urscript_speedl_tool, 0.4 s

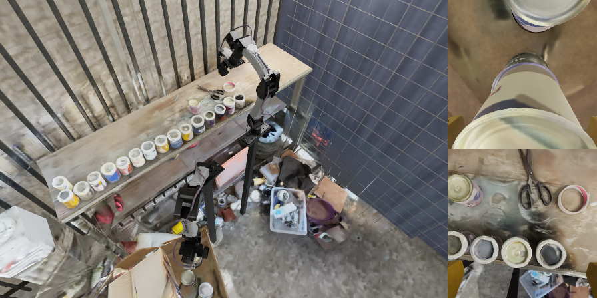R 24 930 1221, -33 89 31, 68 0 73, 94. L -158 1447 337, -2 99 -14, -99 0 14, 94. Camera 1816, 0 81 58, 100 0 0

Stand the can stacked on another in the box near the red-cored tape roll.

speedl(in_tool([0.000, 0.000, 0.000, 0.00, 0.00, 0.00]), a=5) # right
rq_move(0) # right
speedl(in_tool([0.000, -0.001, -0.001, 0.00, -0.01, 0.00]), a=5) # left
rq_move(0) # left
